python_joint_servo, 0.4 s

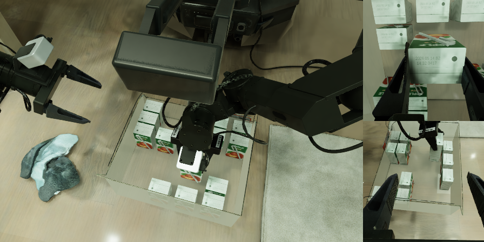R joints -10 69 -52 14 75 -106, 288 -204 321, -3 91 -41, 100 3 0, 80. L joints -58 113 -66 -49 57 5, 303 15 170, 31 -1 -95, -6 -100 -1, 50. Camera 556 42 768, -50 -11 -86, -21 98 0
right.servo_j([-0.179, 1.206, -0.907, 0.251, 1.305, -1.858])
right.gripper.move(0.080)
left.servo_j([-1.009, 1.980, -1.158, -0.864, 0.993, 0.086])
left.gripper.move(0.050)

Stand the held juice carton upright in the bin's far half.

right.servo_j([-0.180, 1.206, -0.908, 0.252, 1.305, -1.861])
left.servo_j([-0.946, 2.040, -1.235, -0.845, 0.931, 0.078])
left.gripper.move(0.035)
